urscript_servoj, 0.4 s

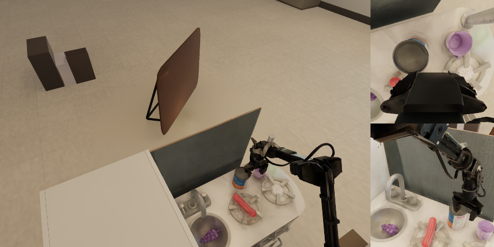R joints -16 41 -1 -4 53 1, 372 -114 113, -5 -7 -100, -24 -97 8, 46. Camera 49 362 891, 63 -32 -71, -45 -89 0
servoj([-0.2729, 0.7134, -0.0228, -0.0728, 0.9217, 0.0185])
rq_move(24)

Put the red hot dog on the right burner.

servoj([-0.1765, 0.5628, 0.2886, -0.0321, 0.7519, -0.1570])
rq_move(22)
